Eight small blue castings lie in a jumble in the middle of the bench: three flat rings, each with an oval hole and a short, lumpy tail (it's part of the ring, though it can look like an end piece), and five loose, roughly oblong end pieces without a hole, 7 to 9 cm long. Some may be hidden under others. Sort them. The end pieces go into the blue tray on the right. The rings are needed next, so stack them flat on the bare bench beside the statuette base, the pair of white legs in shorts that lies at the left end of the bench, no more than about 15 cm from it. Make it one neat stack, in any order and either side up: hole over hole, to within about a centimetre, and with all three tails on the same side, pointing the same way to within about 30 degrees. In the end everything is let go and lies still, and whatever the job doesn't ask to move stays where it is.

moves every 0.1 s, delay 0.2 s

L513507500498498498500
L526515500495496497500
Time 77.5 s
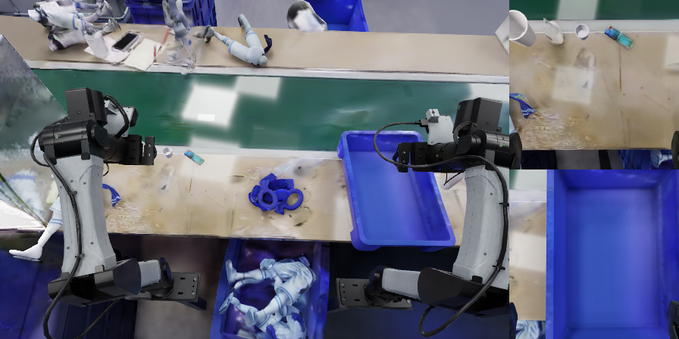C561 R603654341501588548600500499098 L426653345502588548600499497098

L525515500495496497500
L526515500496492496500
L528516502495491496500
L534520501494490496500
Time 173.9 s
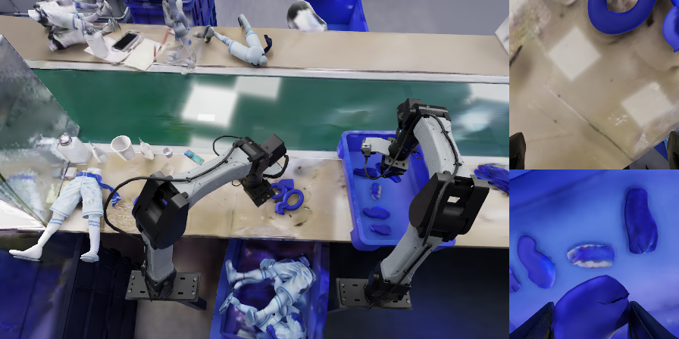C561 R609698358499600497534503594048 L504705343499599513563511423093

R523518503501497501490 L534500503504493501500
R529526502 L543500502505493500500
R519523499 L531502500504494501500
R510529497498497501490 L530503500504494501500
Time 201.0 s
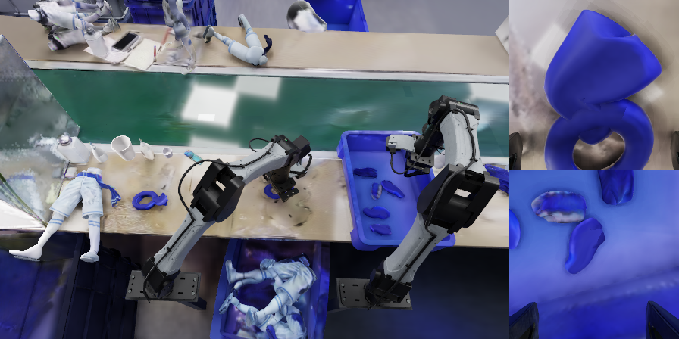C561 R625697361499600498532502595070 L522731356498600498555499416098

hold
hold
hold
hold
L501499500500501500460
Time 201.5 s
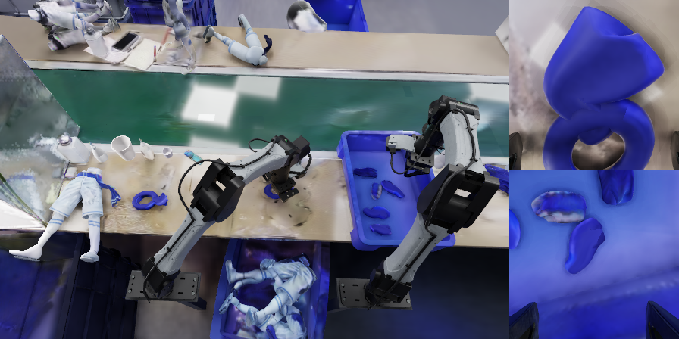C561 R625697361499600498532502595070 L522731356498600497556499417098

L501499500500501500460
L501498501501500500460
L501499501501500500460
L500499501500500500460
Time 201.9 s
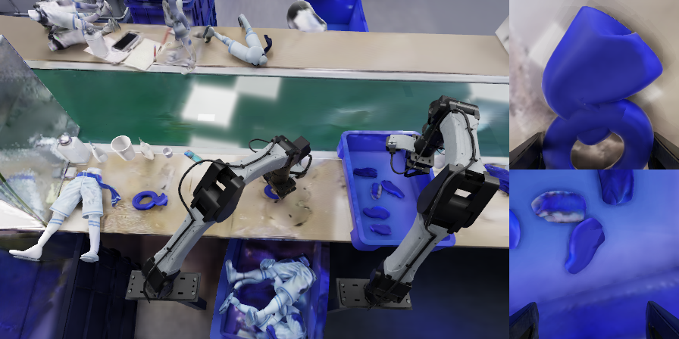C561 R625697361499600498532502595070 L522731356498600497555499417068

L500499501500500500460
L502493502
L503488503
L501475504
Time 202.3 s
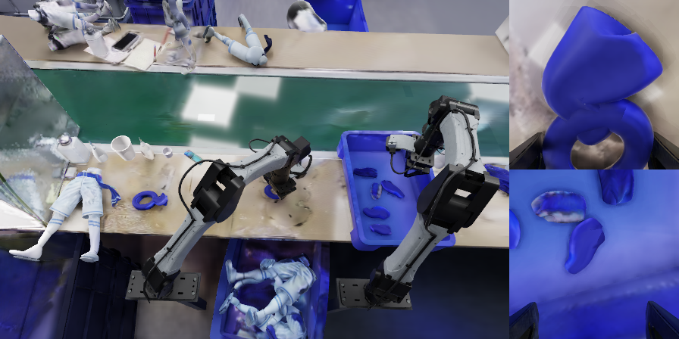C561 R625697361499600498532502595070 L523731356498600498555499417068

L496468503
L486459501
L479447502502500498490
L486454504503501496490
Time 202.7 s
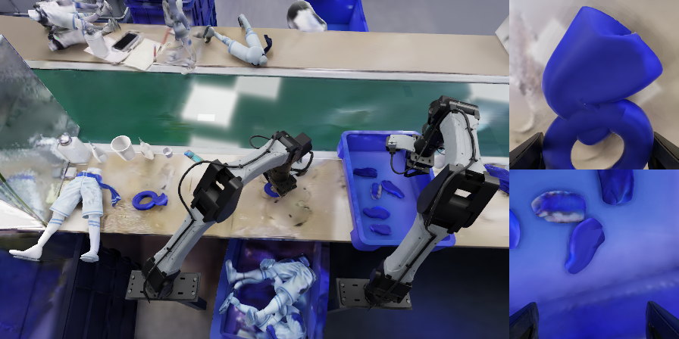C561 R625697361499600498532502595070 L521724355495600495555499417068

L490471507503500497490
L492492506
L493504503
L493504503
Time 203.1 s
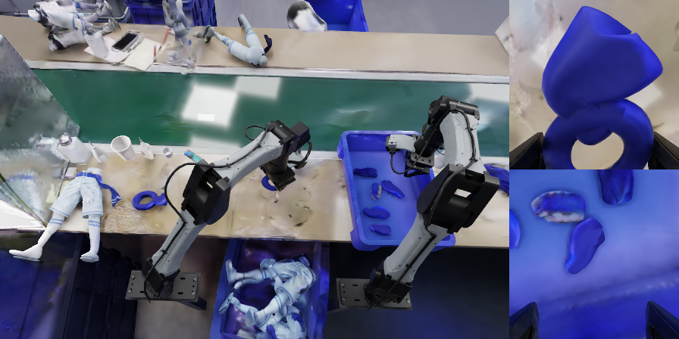C561 R625697361499600498532502595070 L519711355500600500555500416068

L493504504
L494504504
L496504503
L499504501
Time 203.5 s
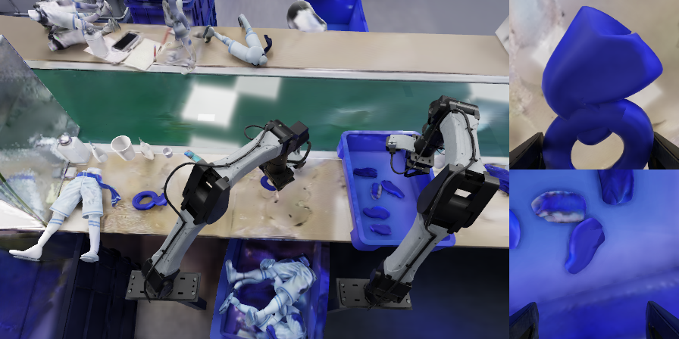C561 R625697361499600498532502595070 L518711355499600499555500417068

L500504500
L501504499
L501504500
L500504500
L501504499
L501503500
L501502500
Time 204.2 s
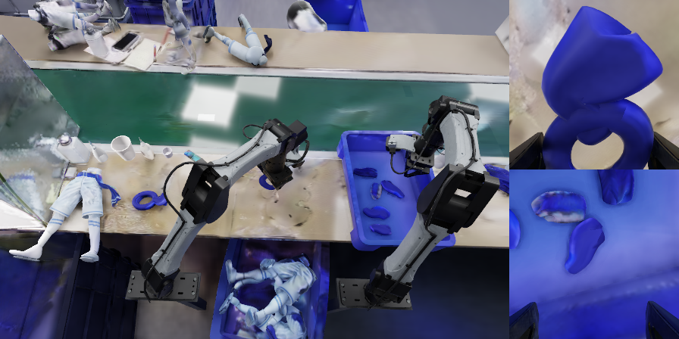C561 R625697361499600498532502595070 L517712356499600499555500417067

hold
hold
L501498500
hold
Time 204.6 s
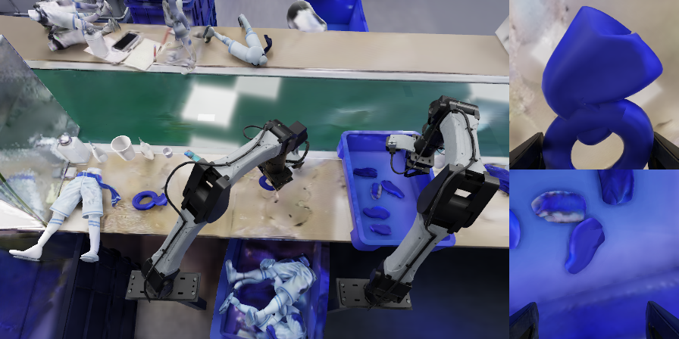C561 R625697361499600498532502595070 L517712356498600498555500417067

hold
L485499499500502499490
L470499498500504499490
L461496496500504500490
L459485499502505498490
